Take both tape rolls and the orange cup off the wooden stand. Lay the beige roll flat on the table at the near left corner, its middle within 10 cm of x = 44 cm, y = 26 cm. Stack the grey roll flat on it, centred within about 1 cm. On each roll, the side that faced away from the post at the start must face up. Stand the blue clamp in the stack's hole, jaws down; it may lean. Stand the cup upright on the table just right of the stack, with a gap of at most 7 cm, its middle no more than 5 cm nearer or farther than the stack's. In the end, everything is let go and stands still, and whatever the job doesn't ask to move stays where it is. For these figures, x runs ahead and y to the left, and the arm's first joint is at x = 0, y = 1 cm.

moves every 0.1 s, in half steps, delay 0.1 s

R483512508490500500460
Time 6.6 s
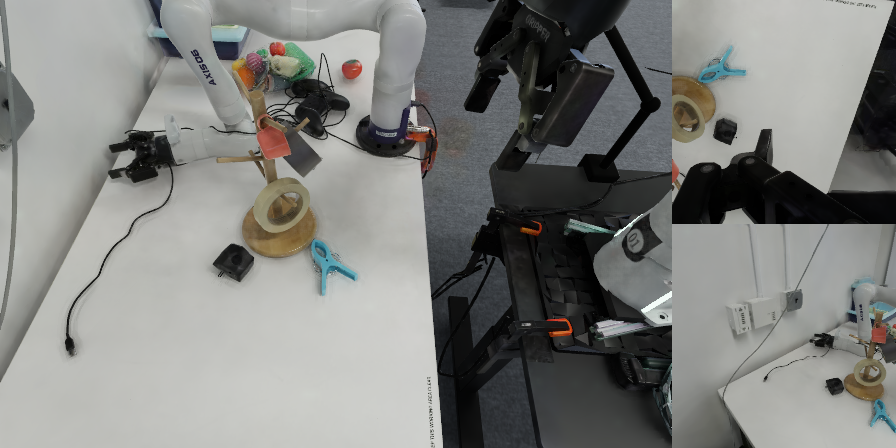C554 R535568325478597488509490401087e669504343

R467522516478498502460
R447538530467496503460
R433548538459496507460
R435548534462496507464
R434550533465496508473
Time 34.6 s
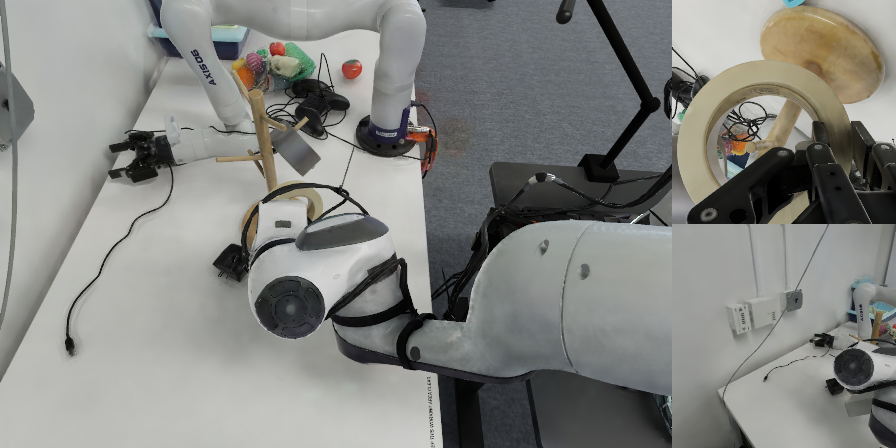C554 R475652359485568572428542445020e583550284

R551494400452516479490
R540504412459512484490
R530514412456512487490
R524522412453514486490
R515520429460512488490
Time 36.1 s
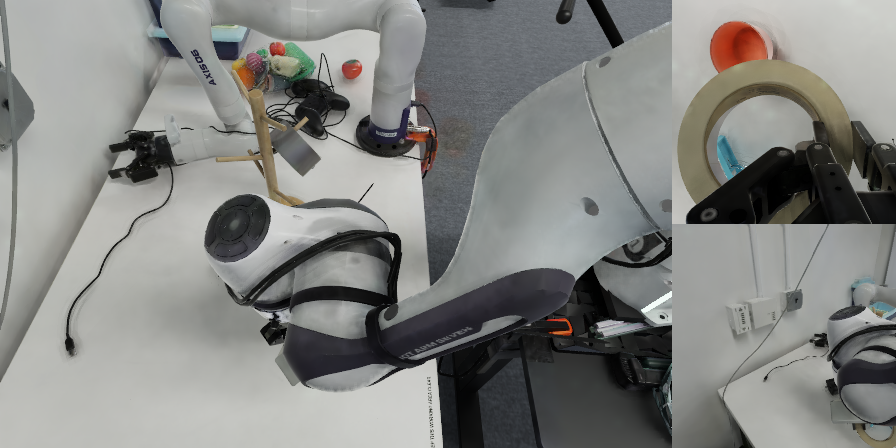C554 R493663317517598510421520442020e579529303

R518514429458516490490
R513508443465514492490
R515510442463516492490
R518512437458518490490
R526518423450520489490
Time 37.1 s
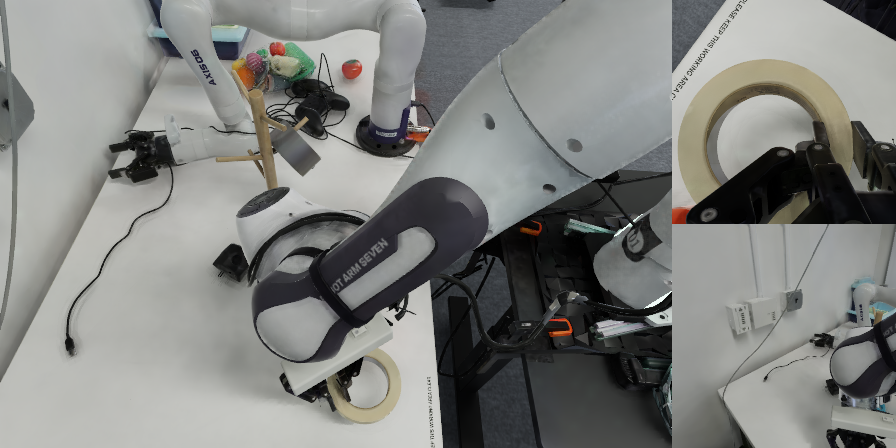C554 R503670290526585454412501452020e572530315

R515540477479512493490
R512546480481512492490
R508550488487510493490
R502548499493508495490
R495542504496508495490
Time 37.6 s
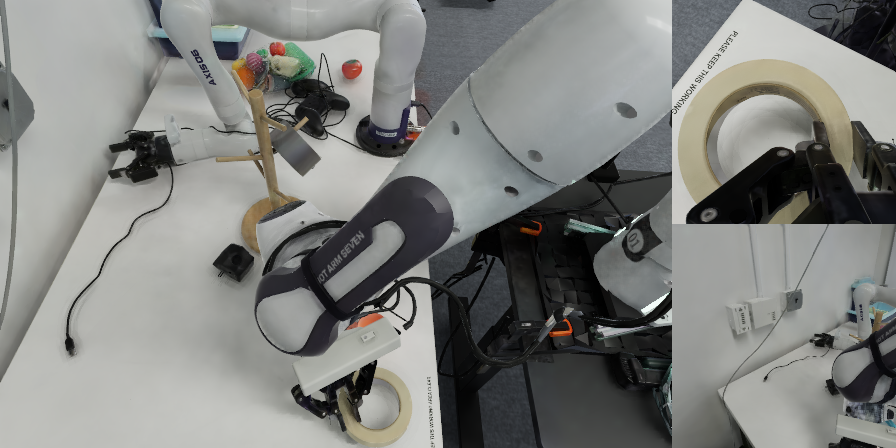C554 R507676285526579445411498455020e569533317

R488534504497506497490
R487532506499506498490
R485532507499506498490
R486534508500506497490
R486536508500508497490
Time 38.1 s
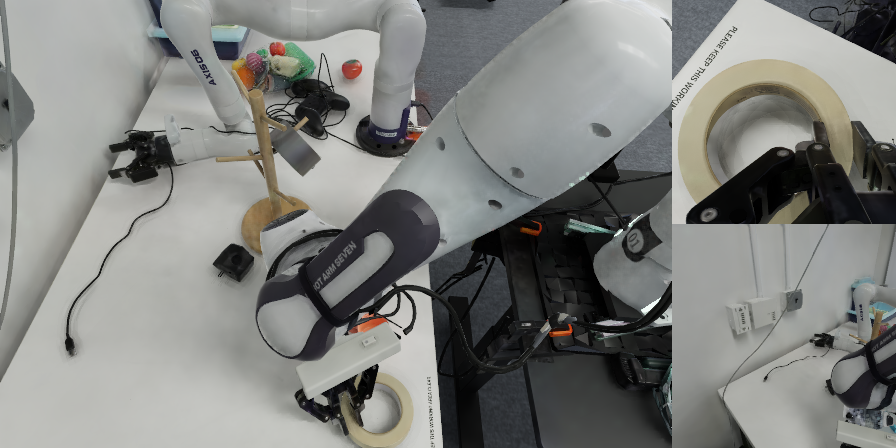C554 R507679285527578444411498455020e567536317

R486532508502508499490
R486526508502506499490
R488522510500506500490
R486518508500506500490
R488518510502508499490
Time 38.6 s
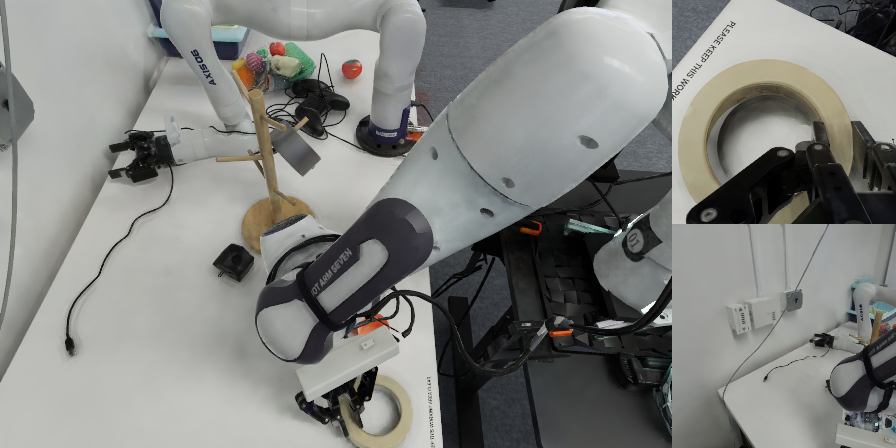C554 R507681284527578444411498455020e566538317

R488518510502508499490
R488518510502506499490
R489518509
R492518509
R493518508504502502523
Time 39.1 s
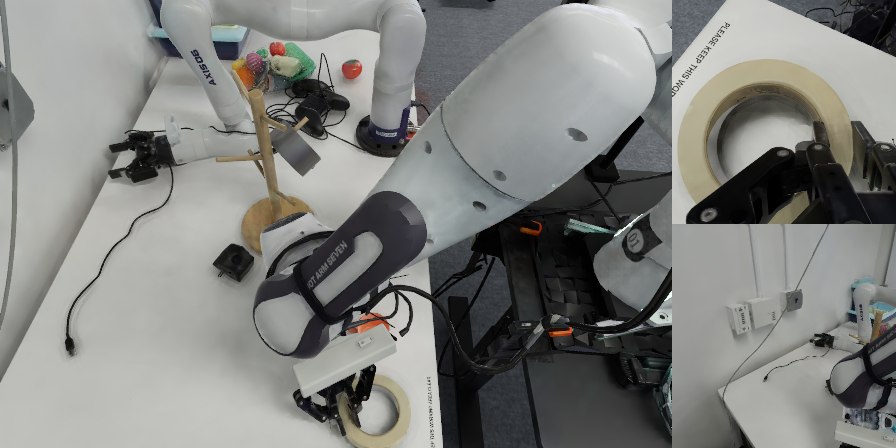C554 R506681285526577442410499457020e565538319

R496518508504500502523
R496518508504500502523
R500512503503500500516
R502502499502500499507
R500494497
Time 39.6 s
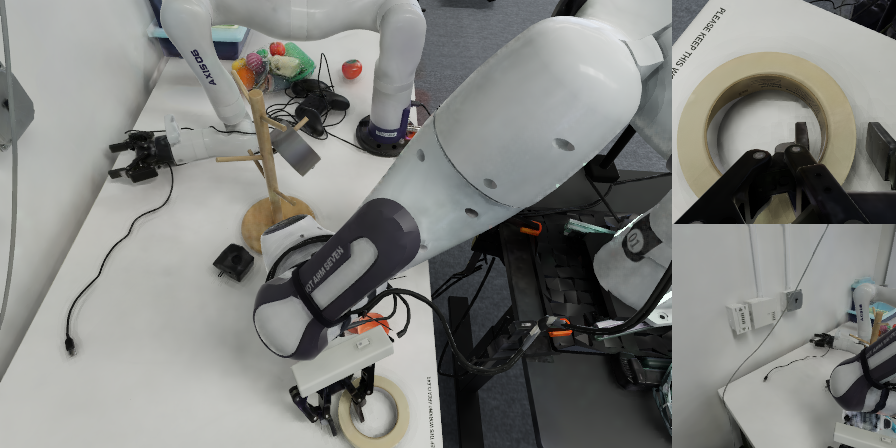C554 R505684286526578443409499458044e564540318

R500490497
R503492497
R506492498
R506492498
R506492498
R506492498
R506492498
R506494501
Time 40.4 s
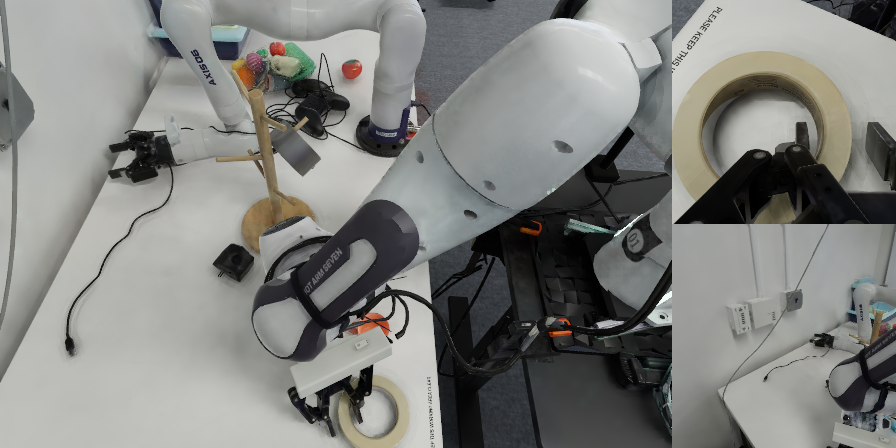C554 R505684286525578443409499458043e564540318

R507494502
R507496502
R508498504
R505498503
R505500503
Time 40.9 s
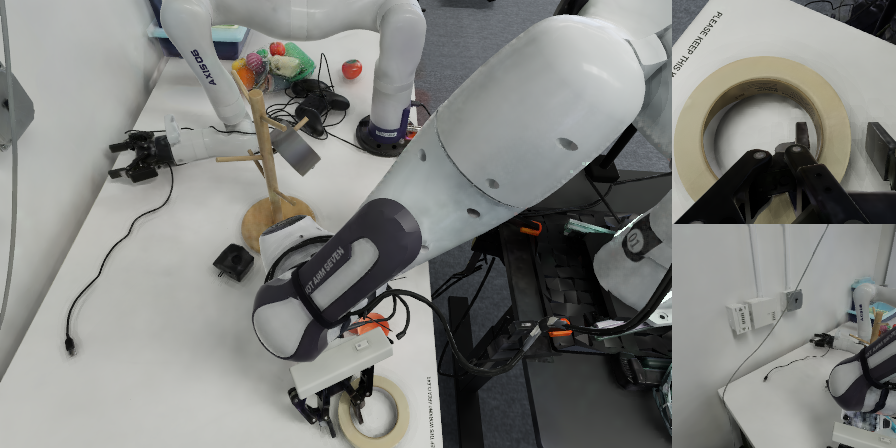C554 R505683285525578443409499458043e564539318

hold
hold
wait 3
R494474512
R489448524
R489418553500504503500
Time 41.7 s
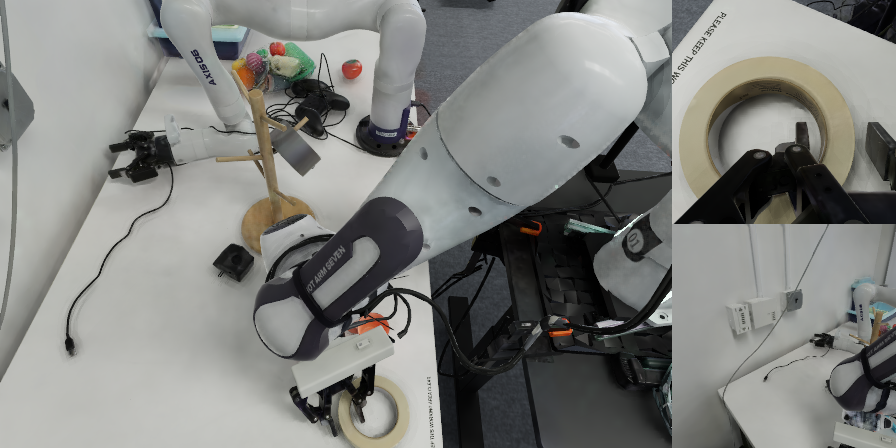C554 R505681286526578444410499457043e566537319

R490396574498510507500
R504406589496518508500
R518424593495524509500
R529444594494526512500
R524466568494520512500
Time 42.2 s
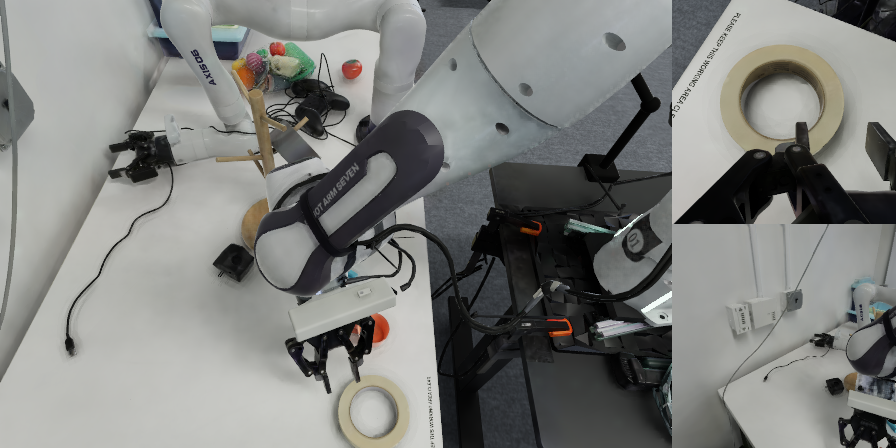C554 R505667302518579441406496466043e571526325

R515472567494522515500
R508474568495524517500
R503470580495528519500
R500474567498524517500
R496470572497526518500
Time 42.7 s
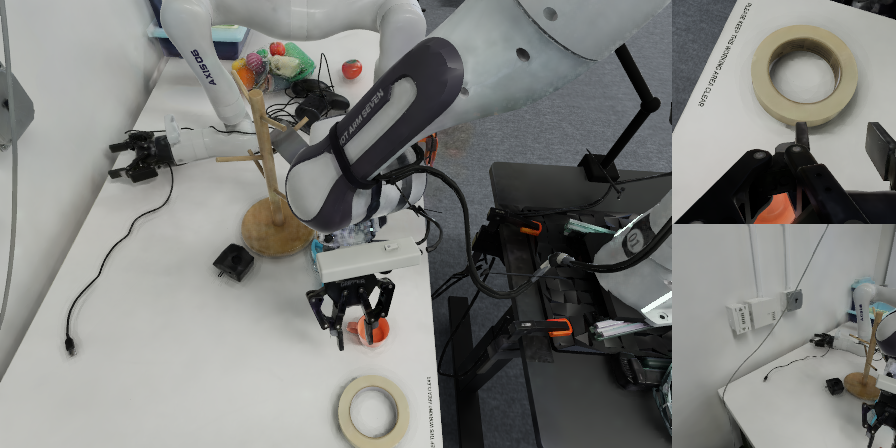C554 R509662315506578438403491479043e577519332

R494468576497528518500
R495466586498530520500
R494472572498524517500
R490470577498524517500
R487468580498526517500
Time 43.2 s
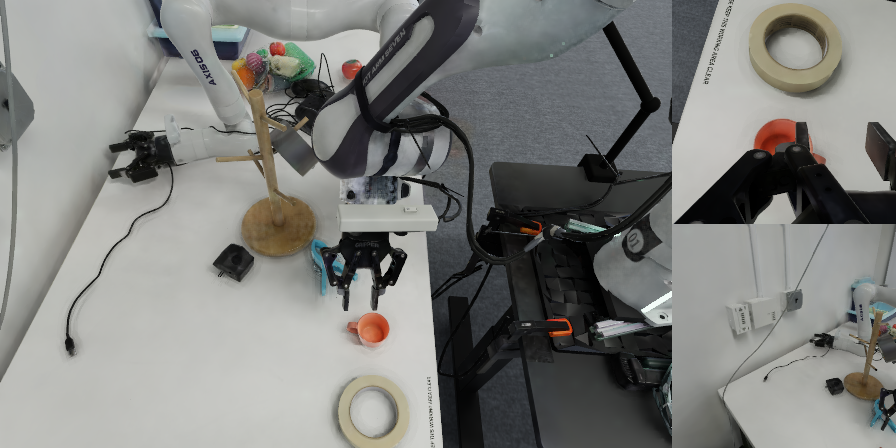C554 R510657327492576436401484494043e582513338

R486466591498530520500
R486472575498526517500
R485470581498526517500
R481468585498528517500
R478464594498530517500
